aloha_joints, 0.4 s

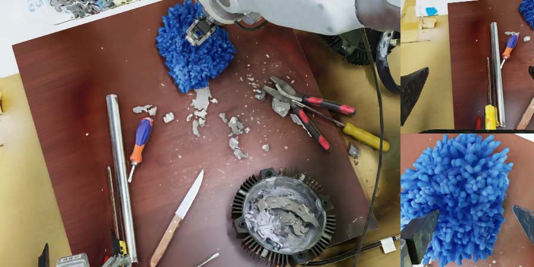R joints 9 76 -94 43 111 -33 5, 634 -135 74, 26 10 -96, 40 -92 1, 80. L joints 114 -74 -30 -123 -10 14 -2, 308 213 209, 82 -12 -57, -15 -99 -1, 101. Camera 121 82 1194, 27 -11 -96, -37 -93 0
[1.993, -1.287, -0.521, -2.143, -0.173, 0.247, -0.028, 1.00, 0.149, 1.322, -1.637, 0.752, 1.940, -0.580, 0.086, 0.79]

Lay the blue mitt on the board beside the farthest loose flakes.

[1.993, -1.287, -0.521, -2.143, -0.173, 0.247, -0.028, 1.00, 0.319, 1.201, -1.674, 1.043, 2.049, -0.582, 0.204, 0.80]
